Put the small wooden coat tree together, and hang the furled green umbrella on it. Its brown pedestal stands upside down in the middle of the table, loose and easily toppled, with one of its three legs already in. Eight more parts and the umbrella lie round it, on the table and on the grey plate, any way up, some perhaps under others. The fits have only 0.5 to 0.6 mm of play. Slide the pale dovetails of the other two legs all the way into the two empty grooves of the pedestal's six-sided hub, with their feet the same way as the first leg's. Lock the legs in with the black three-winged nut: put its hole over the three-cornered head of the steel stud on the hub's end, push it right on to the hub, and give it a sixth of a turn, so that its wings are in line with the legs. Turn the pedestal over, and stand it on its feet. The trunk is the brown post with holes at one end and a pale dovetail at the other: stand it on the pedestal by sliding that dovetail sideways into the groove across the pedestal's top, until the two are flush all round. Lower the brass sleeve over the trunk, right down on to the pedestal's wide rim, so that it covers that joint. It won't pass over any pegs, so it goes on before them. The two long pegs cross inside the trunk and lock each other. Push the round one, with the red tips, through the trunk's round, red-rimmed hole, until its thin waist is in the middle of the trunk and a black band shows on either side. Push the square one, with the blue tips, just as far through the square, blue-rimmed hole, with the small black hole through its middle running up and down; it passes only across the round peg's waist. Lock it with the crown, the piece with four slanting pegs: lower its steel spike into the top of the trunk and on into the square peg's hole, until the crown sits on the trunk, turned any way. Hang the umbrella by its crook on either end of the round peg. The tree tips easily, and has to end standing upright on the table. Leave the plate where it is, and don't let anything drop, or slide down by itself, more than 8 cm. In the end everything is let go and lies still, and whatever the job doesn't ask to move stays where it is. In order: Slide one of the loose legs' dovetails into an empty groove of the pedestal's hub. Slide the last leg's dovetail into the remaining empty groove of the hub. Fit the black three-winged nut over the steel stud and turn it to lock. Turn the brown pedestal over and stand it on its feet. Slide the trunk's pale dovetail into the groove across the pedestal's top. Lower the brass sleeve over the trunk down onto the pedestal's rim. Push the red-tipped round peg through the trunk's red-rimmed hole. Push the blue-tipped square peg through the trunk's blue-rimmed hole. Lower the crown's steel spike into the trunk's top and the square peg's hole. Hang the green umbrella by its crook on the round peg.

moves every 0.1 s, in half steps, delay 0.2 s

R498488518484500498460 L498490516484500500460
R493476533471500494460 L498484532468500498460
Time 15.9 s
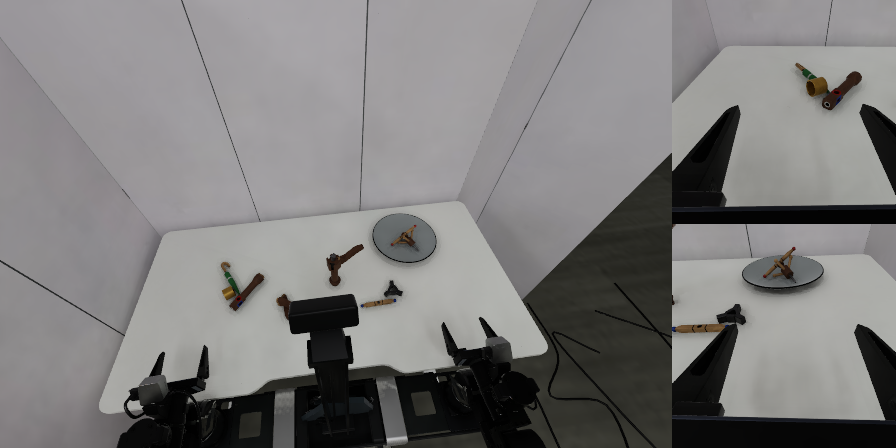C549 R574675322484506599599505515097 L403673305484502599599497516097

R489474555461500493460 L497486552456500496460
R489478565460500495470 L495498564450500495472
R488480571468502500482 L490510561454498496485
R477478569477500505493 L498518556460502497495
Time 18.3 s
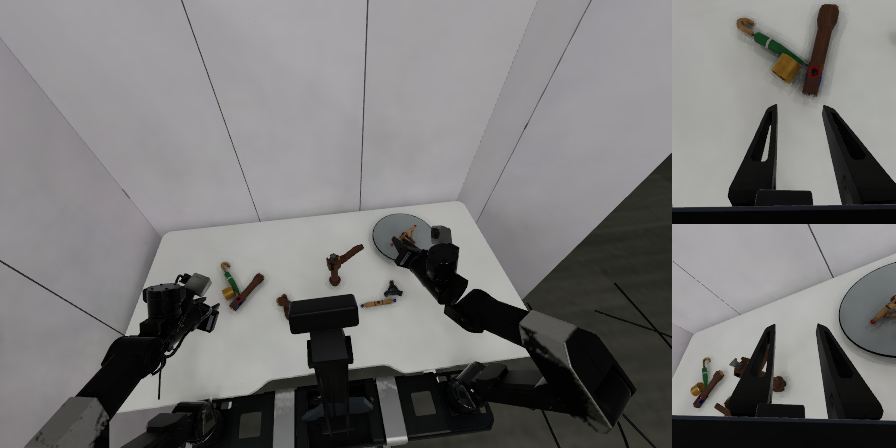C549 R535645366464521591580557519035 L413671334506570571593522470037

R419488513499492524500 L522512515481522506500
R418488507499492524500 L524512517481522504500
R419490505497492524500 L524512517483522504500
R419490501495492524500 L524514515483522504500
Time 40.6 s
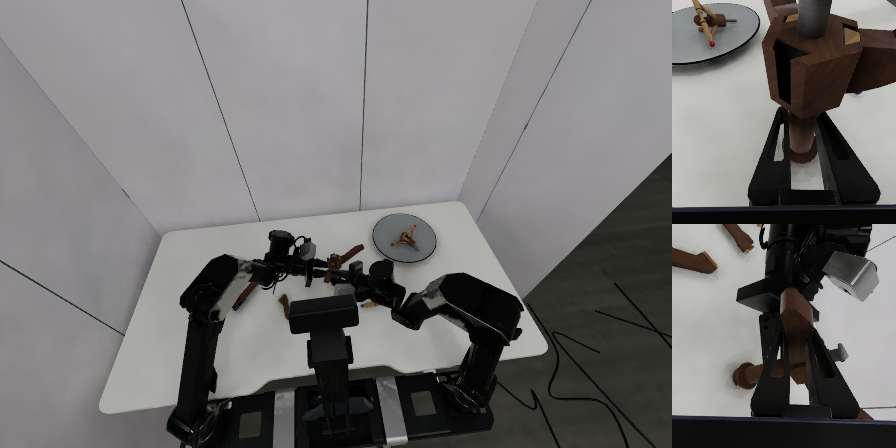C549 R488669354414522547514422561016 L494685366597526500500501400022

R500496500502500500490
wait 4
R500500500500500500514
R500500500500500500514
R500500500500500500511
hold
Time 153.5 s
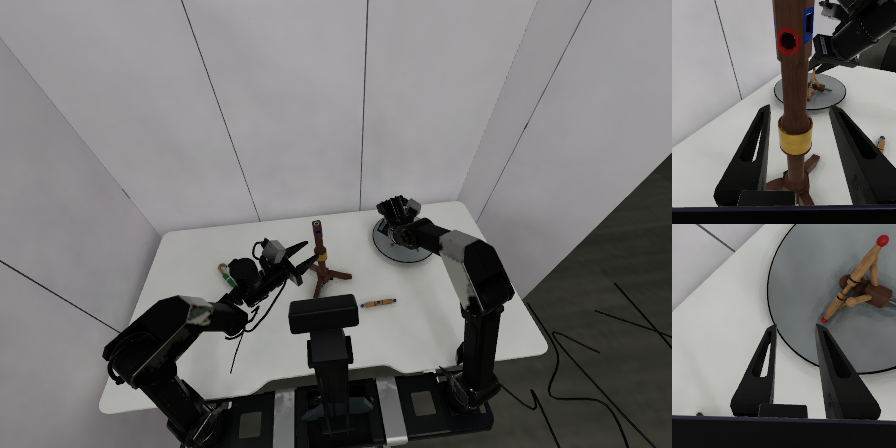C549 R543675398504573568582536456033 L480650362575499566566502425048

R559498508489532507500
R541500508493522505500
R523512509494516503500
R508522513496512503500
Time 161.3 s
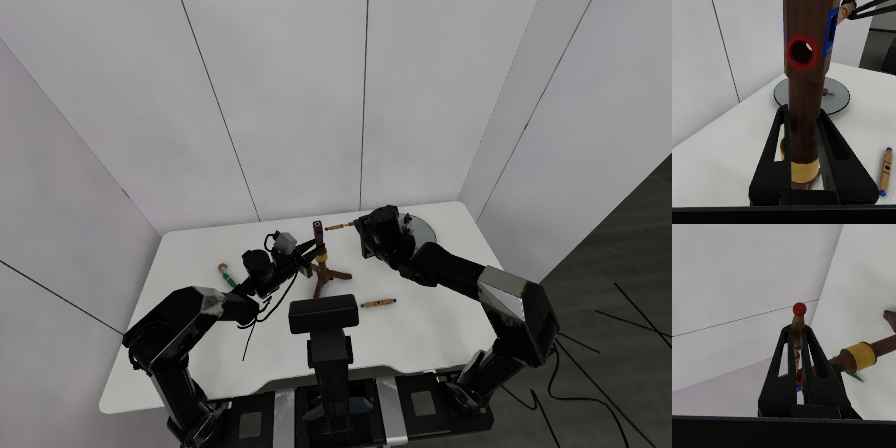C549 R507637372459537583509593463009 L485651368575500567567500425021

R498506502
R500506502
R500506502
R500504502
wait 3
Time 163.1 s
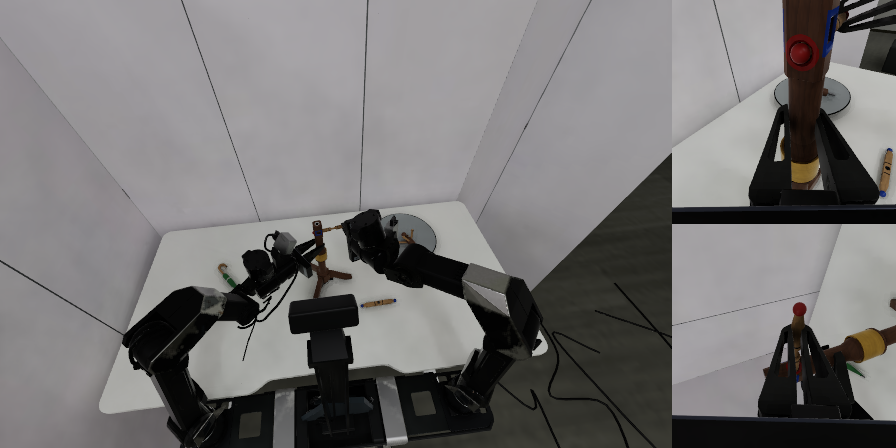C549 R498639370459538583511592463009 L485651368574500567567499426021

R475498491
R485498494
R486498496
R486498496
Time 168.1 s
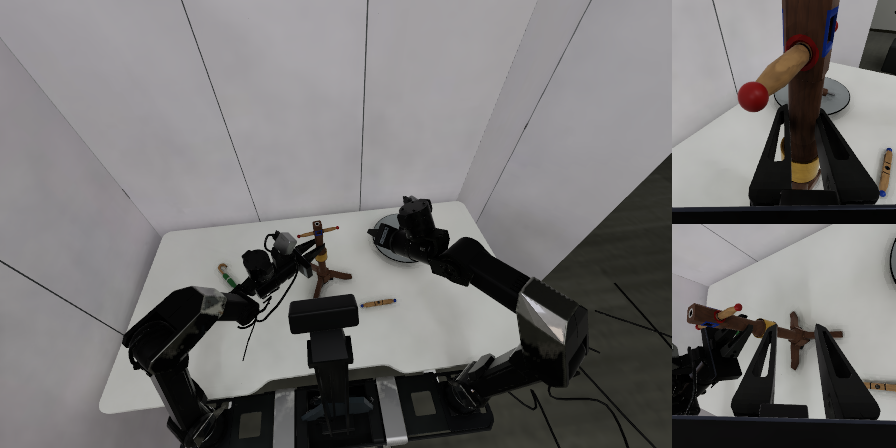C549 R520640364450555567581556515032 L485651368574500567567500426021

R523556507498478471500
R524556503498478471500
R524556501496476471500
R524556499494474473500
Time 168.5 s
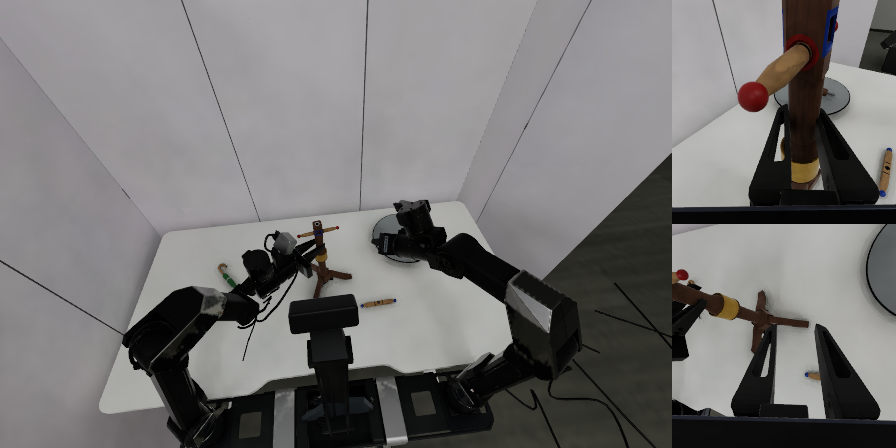C549 R524650365452565559588538530032 L485651368574500567567500426021

R525556497493474475500
R527554496493474477500
R527554494493472479500
R527552492494470481500
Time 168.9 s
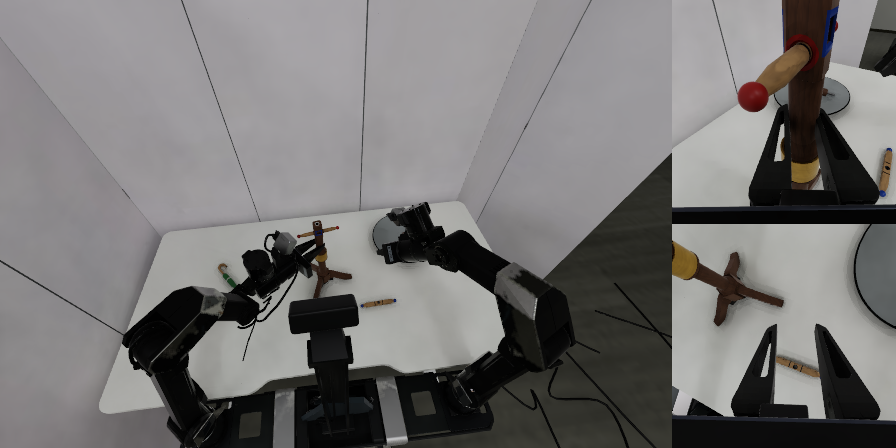C549 R528660364454575547585522547032 L485651368574500567567500426021

R528552490492470483500
R528550486492470485500
R528548486492468487500
R528546484491466489500
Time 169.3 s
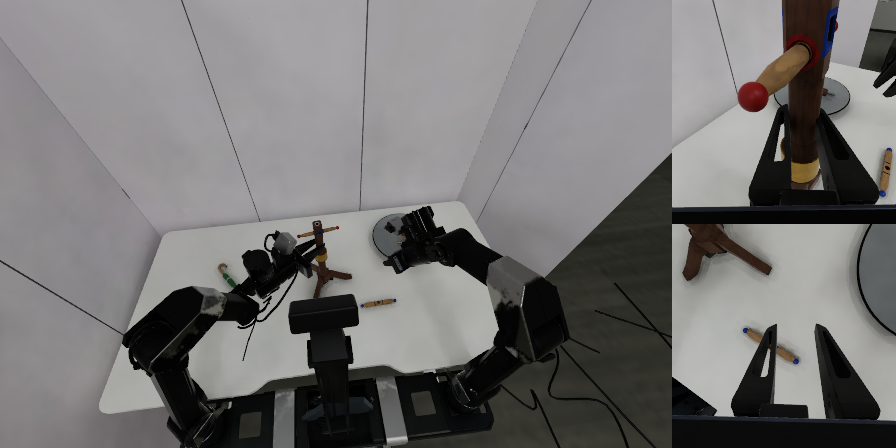C549 R533669362454582534574513566032 L485651368574500567567500426021

R529544482493466491500
R527542479493466495500
R527540477492466499500
R525538477494468501500
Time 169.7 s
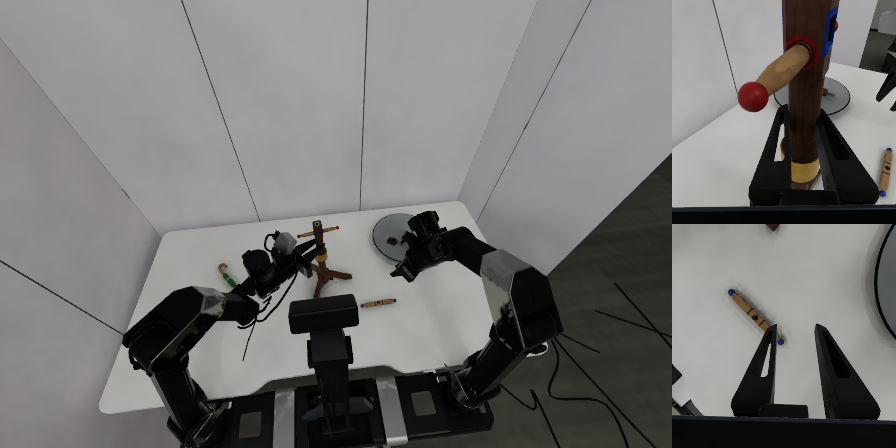C549 R537677358452586519553511584032 L485651368574500567567500426021

R524536475494468503500
R519534476495466509500
R515534478496468512500
R510534483498472516500
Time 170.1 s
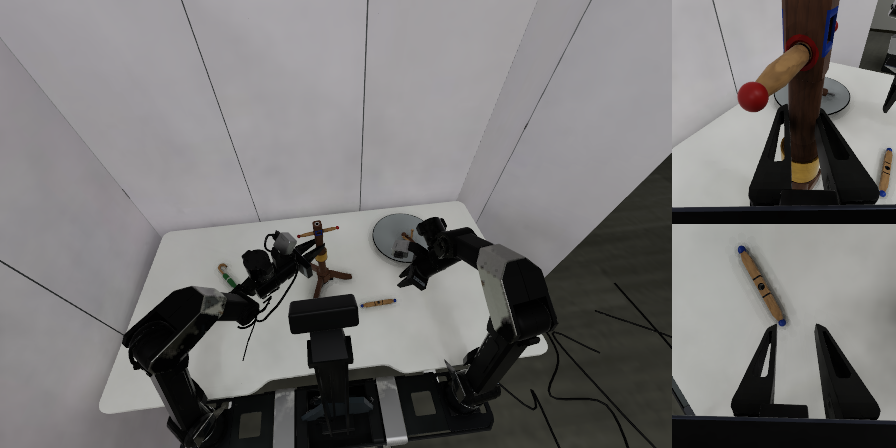C549 R541683354446584504528514595032 L485651368574500567567500426021

R506532485501472520500
R504534488503474523500
R499532490503478521500
R501524494500488512500
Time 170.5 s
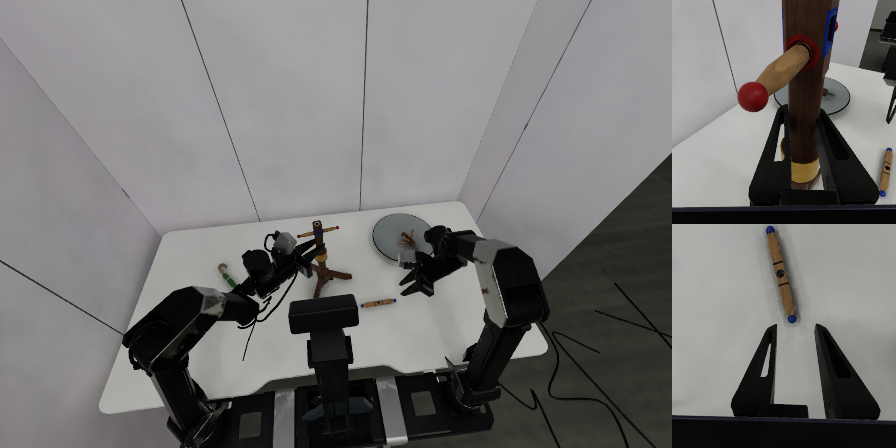C549 R541689351435576493504513599032 L485651368574500567567500426021

R501520496502492514500
R499516496506490517500
R501518494506490517500
R501514496503492510500
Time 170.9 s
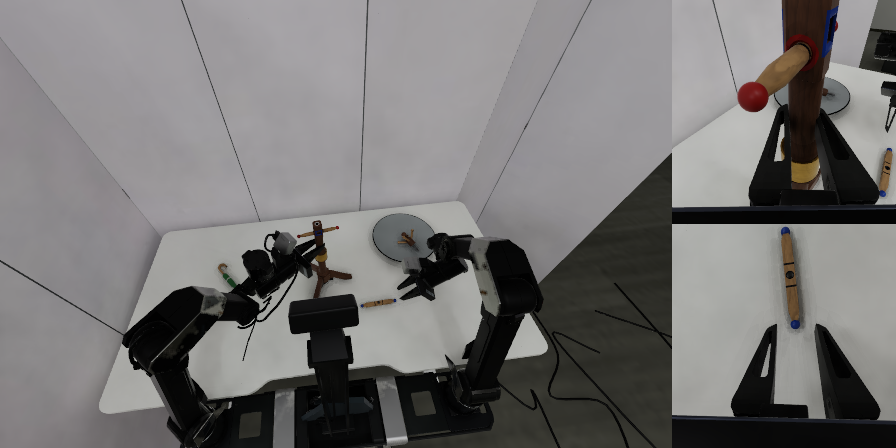C549 R541692350428568489493509599032 L485651368574500567567500426021

R501514496504494513500
R499514496508492517500
R501518494508492519500
R503512496503496510500
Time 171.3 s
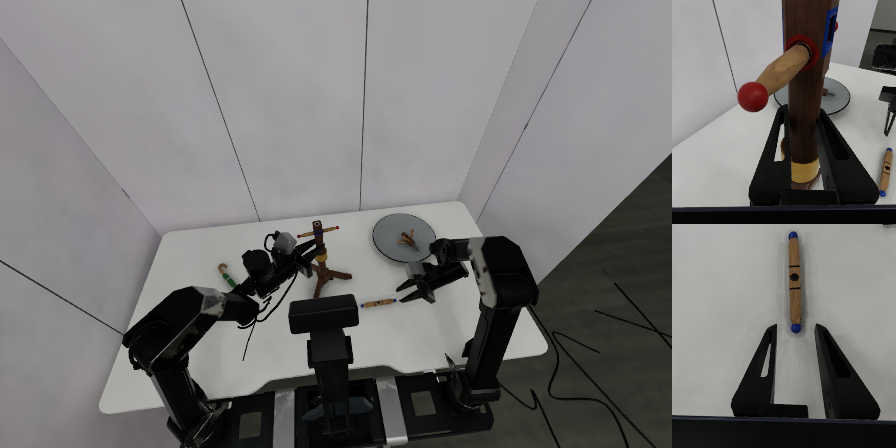C549 R540694349422561488485501599032 L485651368574500567567500426021

R502508498
hold
hold
hold
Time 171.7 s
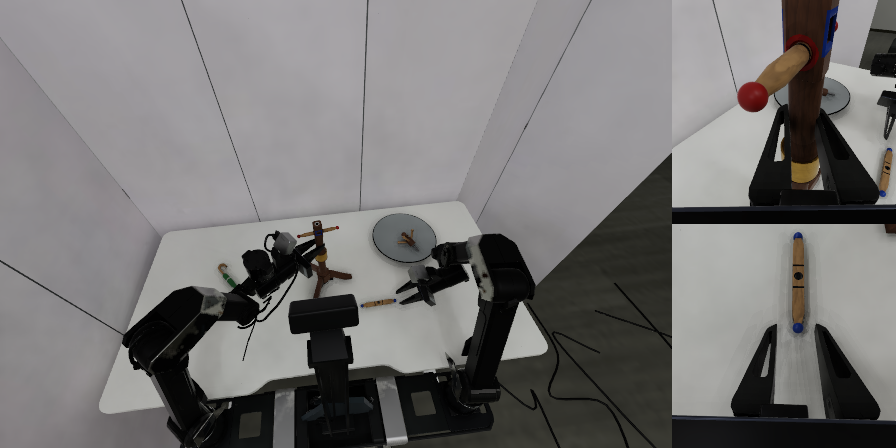C549 R540696349419557487483499599032 L485651368574500567567500426021

hold
R490506499
R482512498
R478512495
R480510495
R484508498
R486506498
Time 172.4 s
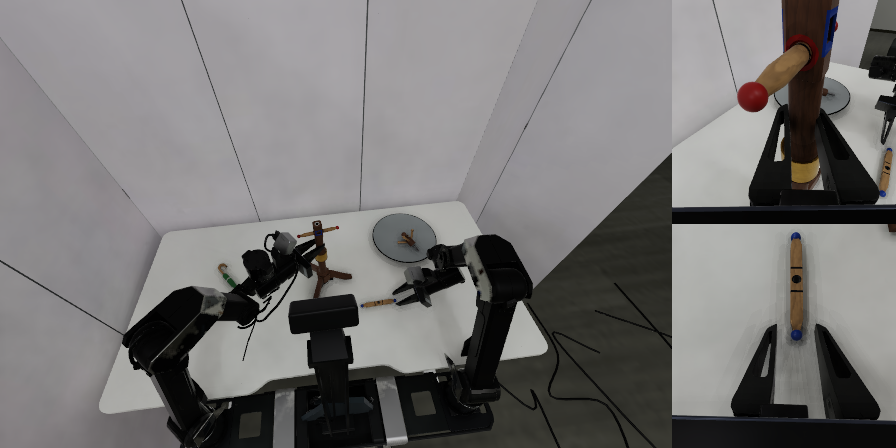C549 R537698349419558487484500599032 L485651368574500567567500426021

R486506496
R486508496
R486508496
R492504497
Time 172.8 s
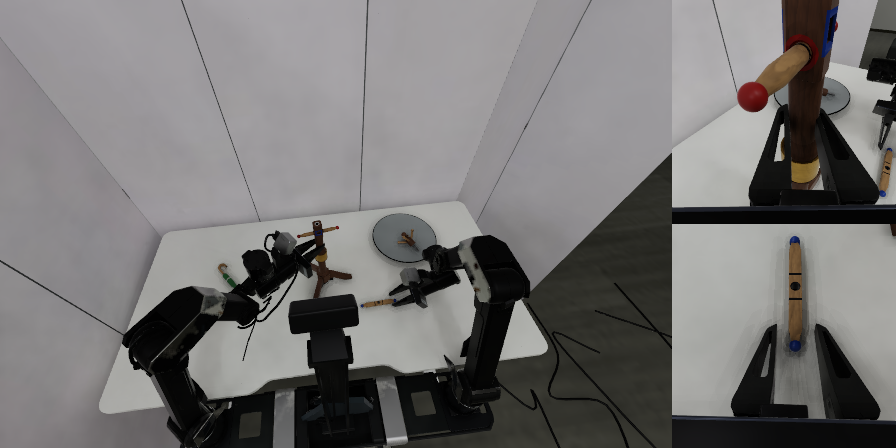C549 R535700349419558487484499599032 L485651368574500567567500426021

R496500497
R498500500498500500468
R498500500498500500468
R498500500500500500481
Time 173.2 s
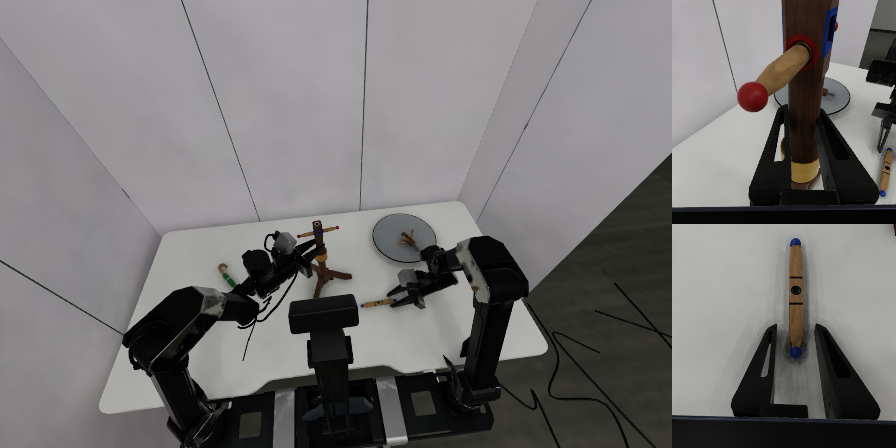C549 R534700349419558487484500599019 L485651368574500567567500426021

R498500500500500500491
R500500500500500500491
R500500500500500500491
hold
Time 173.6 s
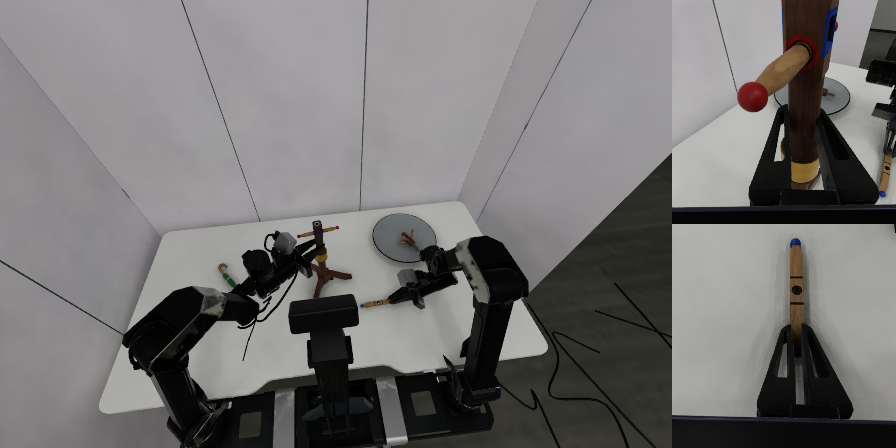C549 R534700349419558487484500599010 L485651368574500567567500426021

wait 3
R500470502 L500494500500498500490
R497440504501502496491 L500488500500494500490
R497438508504502497491 L500488498500494500490
R492438515504508486491 L500488498502490498490
R491438523500518474491 L500488500502482498490
R490450517506510485491 L500490498502488498490
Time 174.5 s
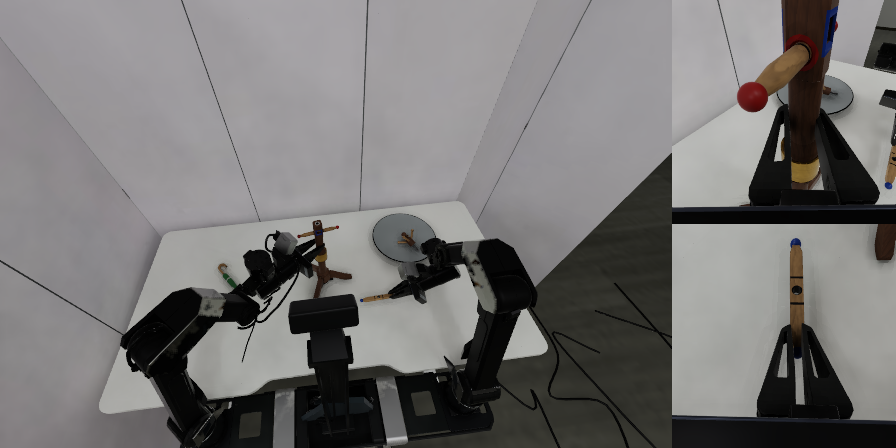C549 R534691350422562489489504599010 L485651368571502570570499429021

R490444513510512489491 L499490496502486498490
R492440513502522482491 L496490499502476498490
R490444513508514487491 L498490498502482498490
R485440508509514493491 L501490496502482498490
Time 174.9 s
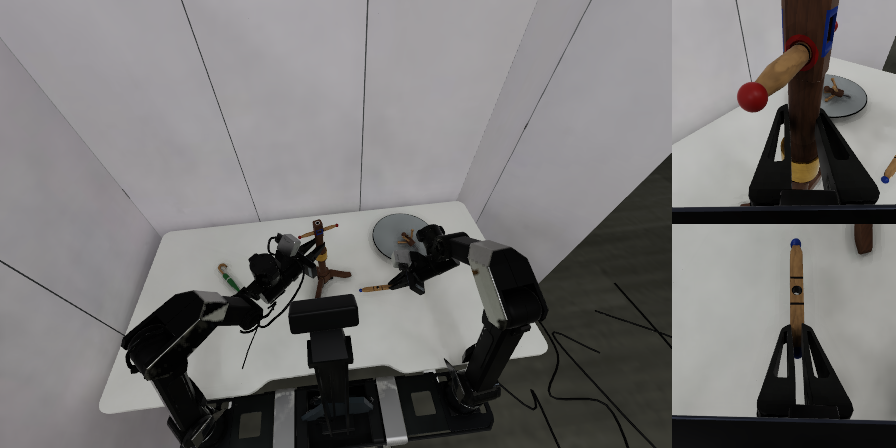C549 R532680353431572499503504600010 L485650369561502579580500439021

R485438508505522491491 L498492500502474498490
R483438506511518493491 L500494498500478498490
R475436505512516502491 L502494500500480498490
R467436504510520503491 L502492502502476498490
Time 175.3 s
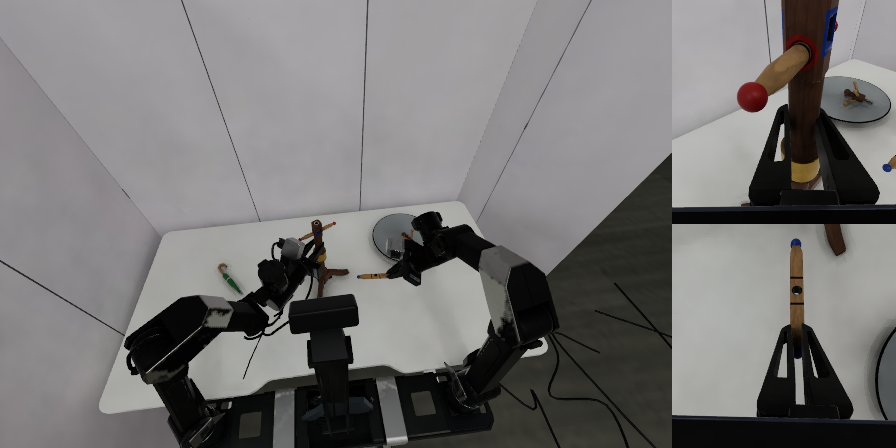C549 R530669355436576511516499599010 L484650368548502587588500452021

R463430503511520506491 L502492500502476498490
R458426496511516510491 L504494501502480498490
R458428494510516513491 L502496500502480498490
R456430494510516515491 L502494502502480498490
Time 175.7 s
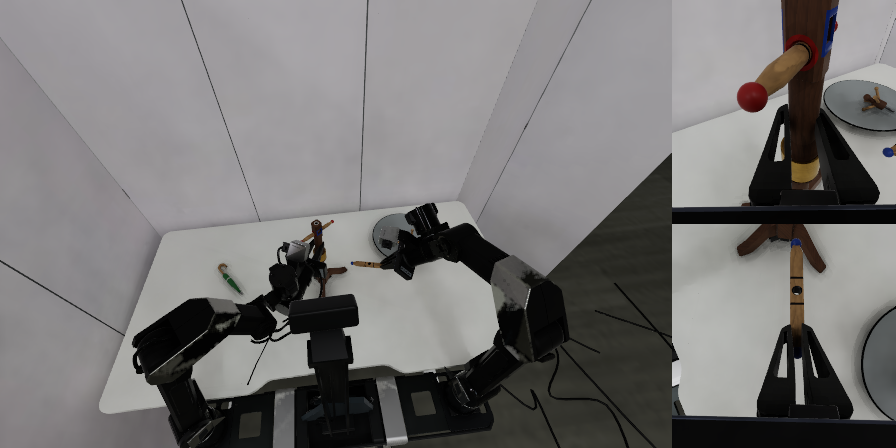C549 R524658355437574523531497595010 L484650368534502594594500466021

R473454494507508511491 L502494502500488498490
R473452488506506513491 L502494502500490498490
R473448488504512515491 L498494502500488498490
R472442486506510517491 L500494500502488498490
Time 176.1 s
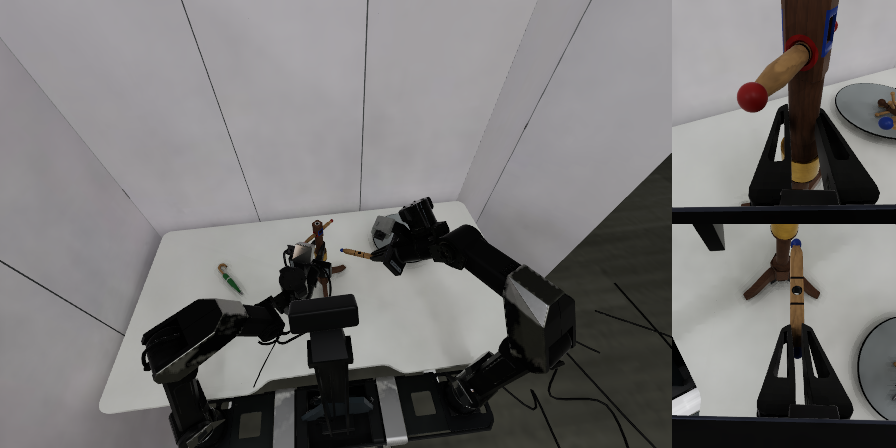C549 R517648354434568532541497591010 L484650368524503597597500476021

R477452489504508515491 L500494502502490498490
R476466497503506508491 L500494502502492498490
R476476501503502506491 L500494502502492498490
R475482503501502506491 L500494502500492498490
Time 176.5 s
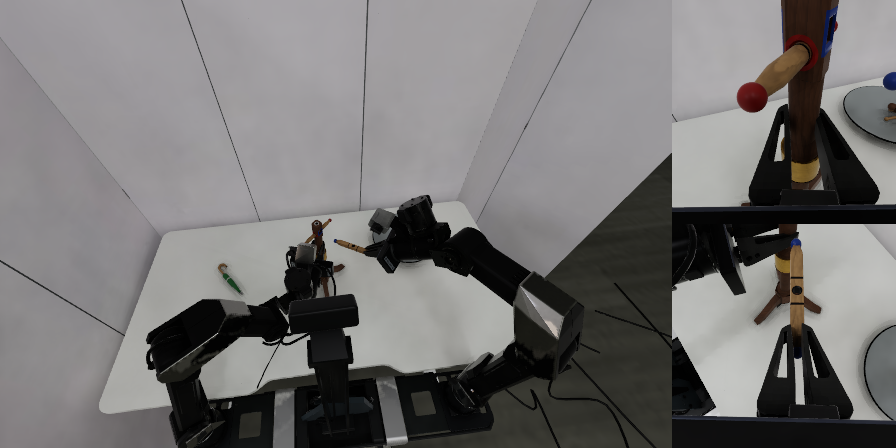C549 R513639352430561538547499588010 L484650368518502598598500482021

R481490506 L500494502500494498490
R483490504501502504491 L500494502502494498490
R485490504 L498496502502494498490
R490492503 L500494502
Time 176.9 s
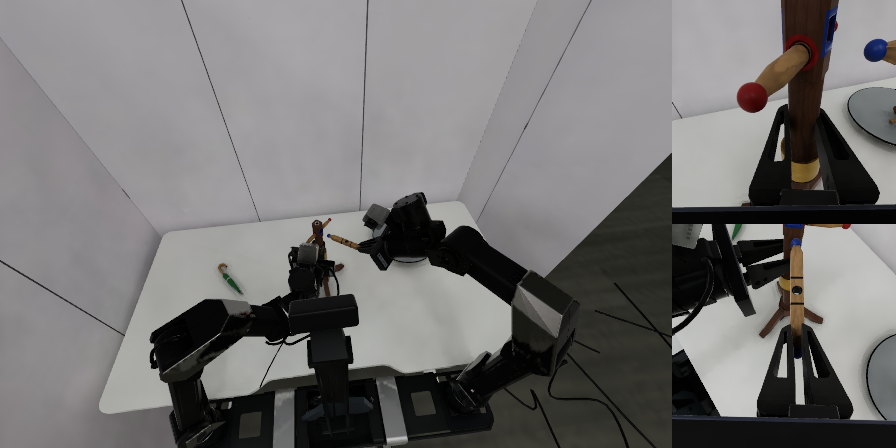C549 R509636353429558539549500587010 L484650368514502599599500486021

R494496501 L498494502502492498490
L498494502502488498490
L500502500500490498490
L502510500500494498490
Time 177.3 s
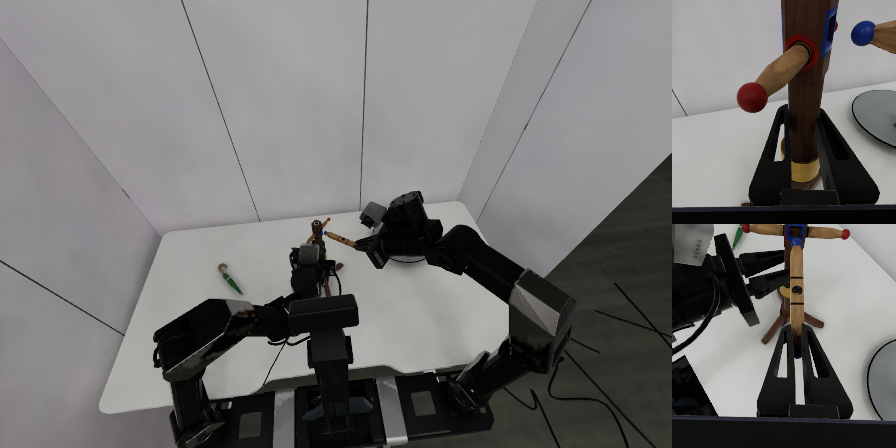C549 R507635353428558540549500587010 L483650368509502600600500491021

L500508500
L500506500
hold
hold
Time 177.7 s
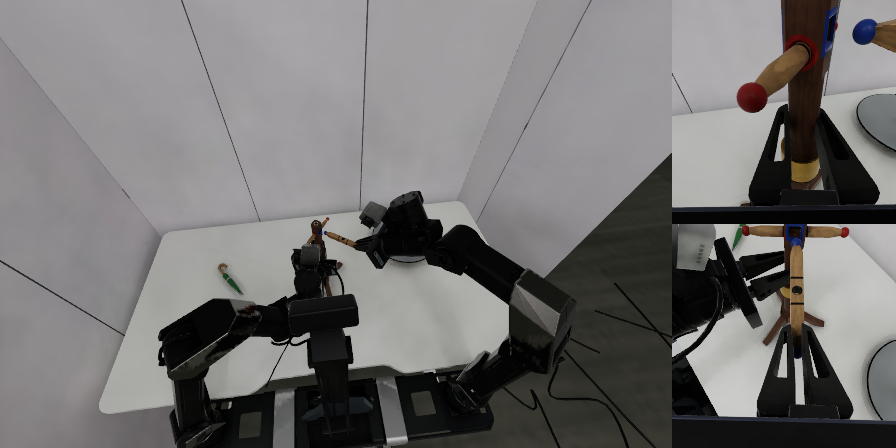C549 R507635353428557540549500587010 L483650368506501600600499494021

hold
R494500501
R490500503
R488500502
R494502501
hold
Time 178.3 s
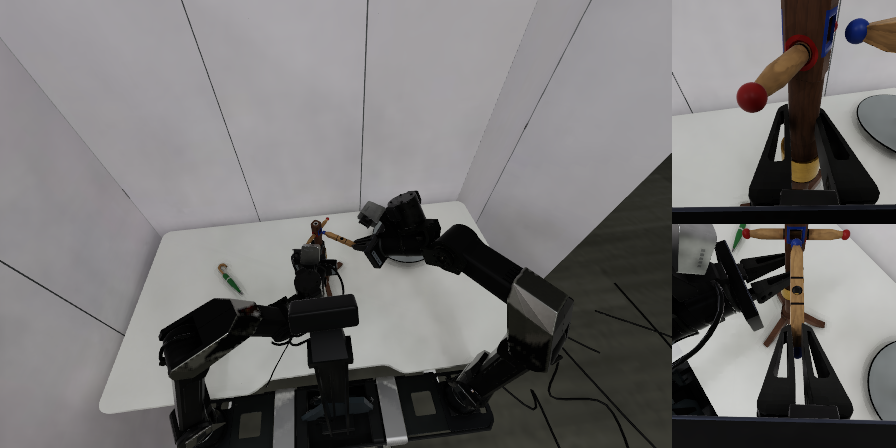C549 R506635354429557540549500587010 L483650368506501600600499494021

hold
hold
R489498507500502498491
R478498511
R468498516
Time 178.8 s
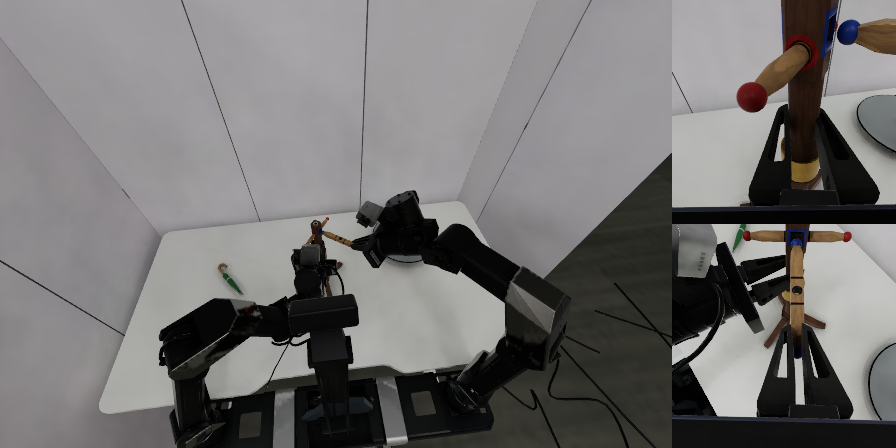C549 R505635354429558541550500587010 L483650368506501600600498494021

R465500518
R465500518
R467500518
R480500511
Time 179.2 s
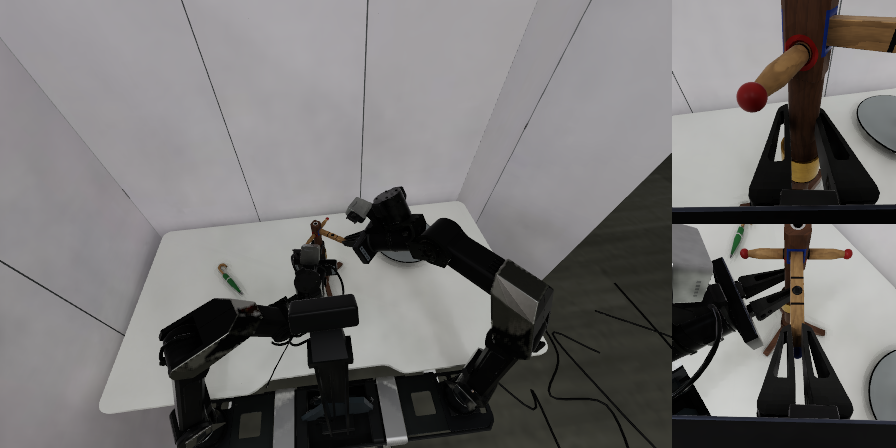C549 R499635357430558541550500587010 L483650368506501600600498494021

R483498510
R480498511
R478498513
R485498508
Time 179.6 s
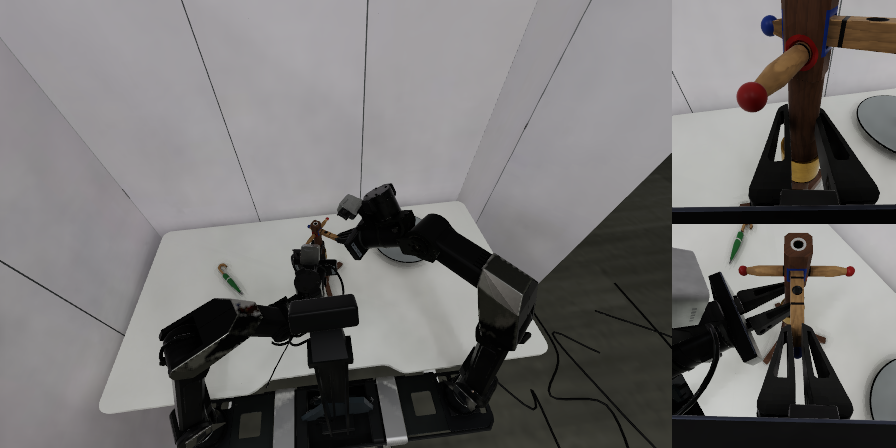C549 R495635359430559540550500587010 L483650368506501600600498494021

R489498505
R489498507
R487498508
R485498508
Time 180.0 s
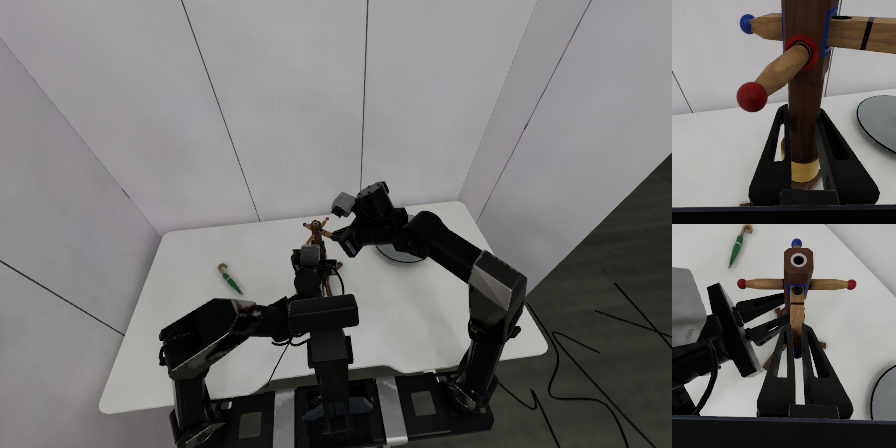C549 R493635360430559540550500587010 L483650368506501600600498494021

R487498506
R491498505
R496498503
R500498500
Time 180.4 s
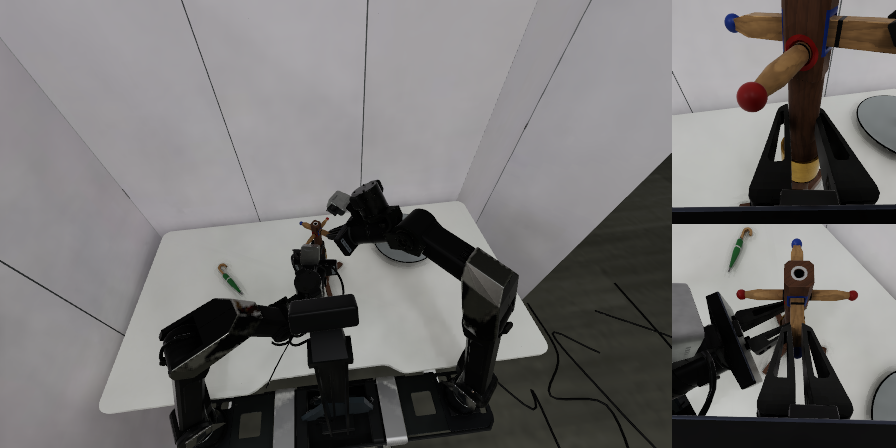C549 R491635362430559540550500587010 L483650368506501600600498494021

R500498500
hold
R500498500502500502514
R500498500502500502514
R500498500500500500511
hold
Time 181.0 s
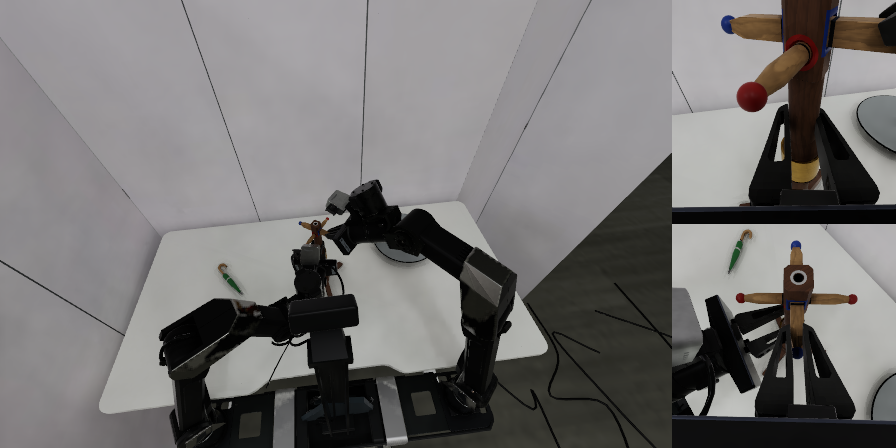C549 R490635362429558541550499587021 L483650368506501600600498494021

hold
hold
hold
hold
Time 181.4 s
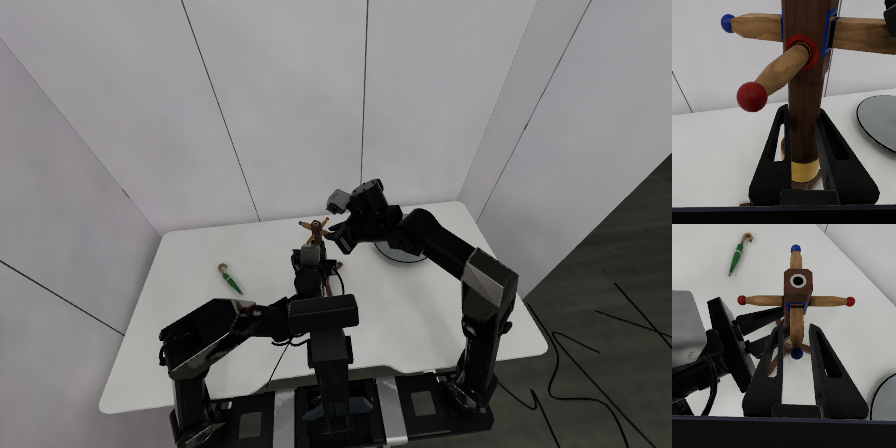C549 R490634362429557541550499587023 L483650368506501600600498494021

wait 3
R526486489
R551474481500502498500
R555466479
R556486502499506494500
R562512520496510485500
R566528533494514483500
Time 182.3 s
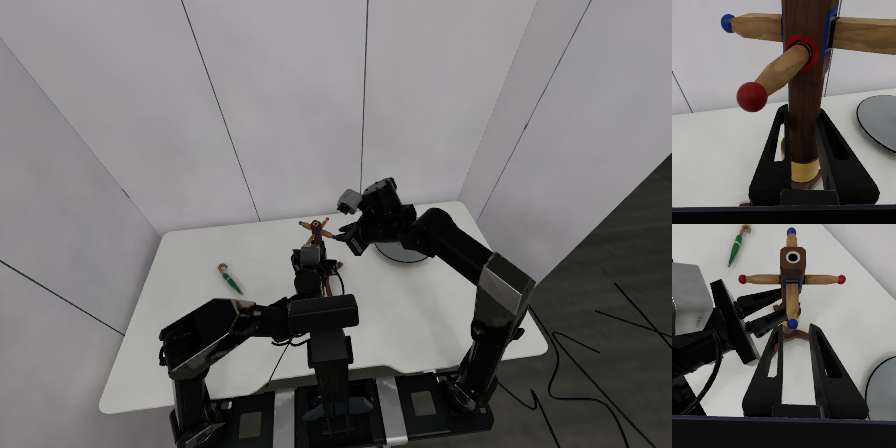C549 R499631359431560542551499586023 L483650368506501600600498494021

R564532533494512483521
R564534533494512483521
R562536531492512485512
R560540534492512485500
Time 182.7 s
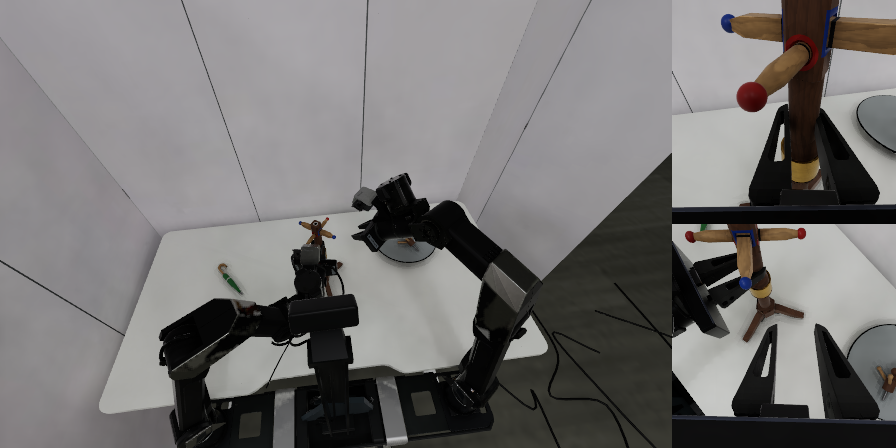C549 R511637365442569544557496582042 L483650368506501600600498494021

R557542538492512485500
R551544539490512485500
R549548539490512487500
R549548541489510488500
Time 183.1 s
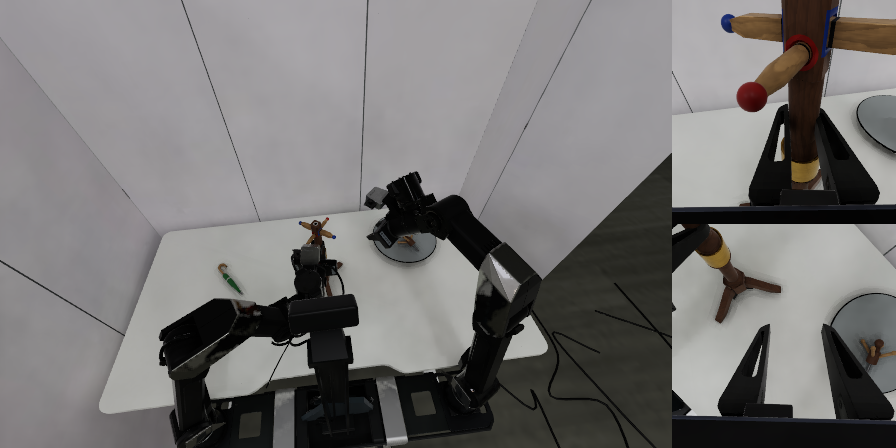C549 R522645371453577543562494578043 L483650368506501600600498494021

R549546541491510489500
R547548541489510488500
R545550538489508488500
R545552538489508490500
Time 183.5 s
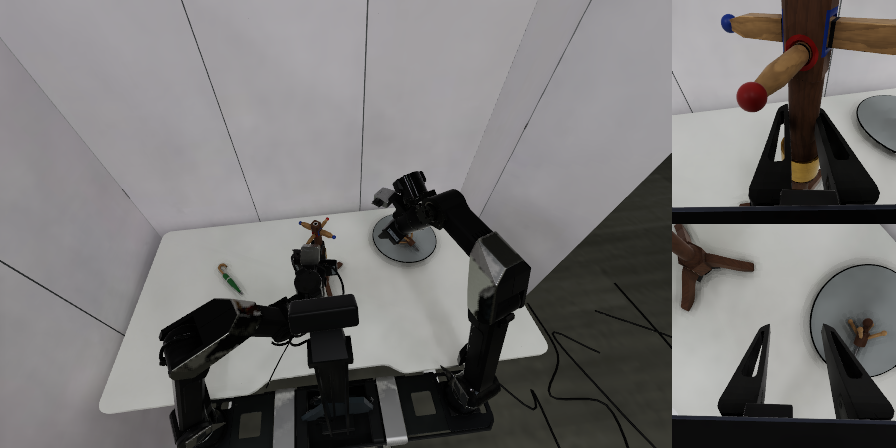C549 R530654379462583541566494575043 L483650368506501600600498494021

R543550540491508493500
R543552540491508493500
R541554538491508493500
R544556534491508493500
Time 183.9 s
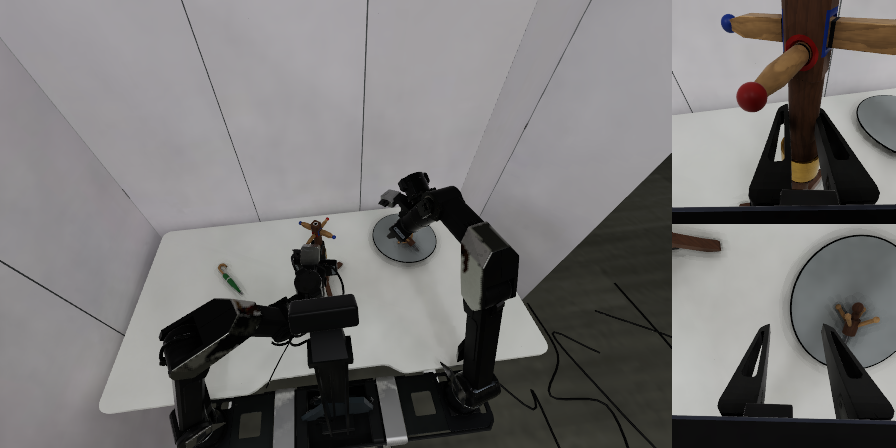C549 R538664386469587537569494572043 L483650368506501600600498494021

R546556532491506493500
R546554532489506494500
R547556528489508494500
R547554528491508495500
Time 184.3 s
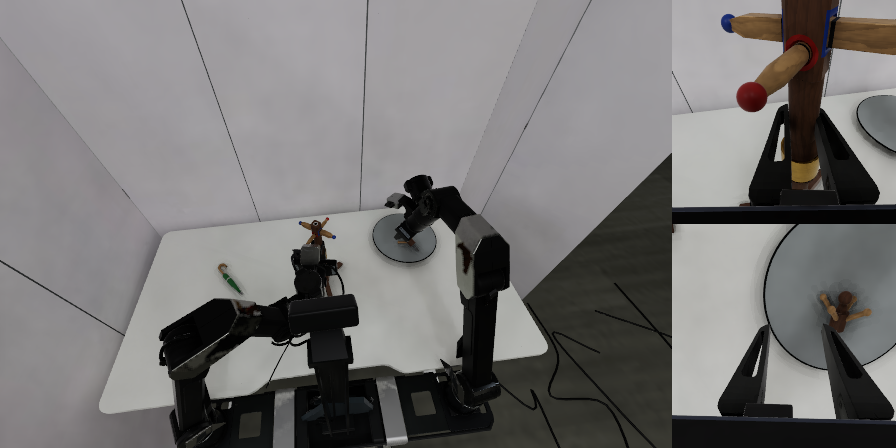C549 R546674393474591532572496569043 L483650368506501600600498494021

R543548522490506497500
R532532516494504497500
R527528512496502497500
R523522509496502497500
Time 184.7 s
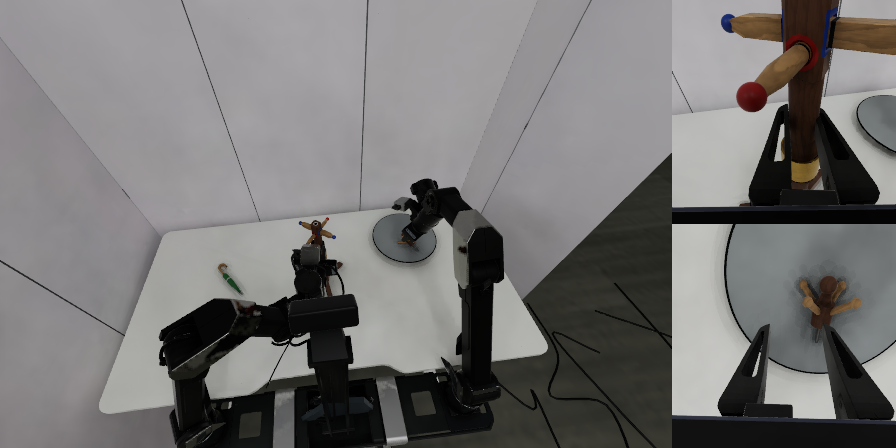C549 R554684397478594527574498567043 L483650368506501600600498494021

R523522507
R521522507496502499500
R517516506
R516512504498502500500
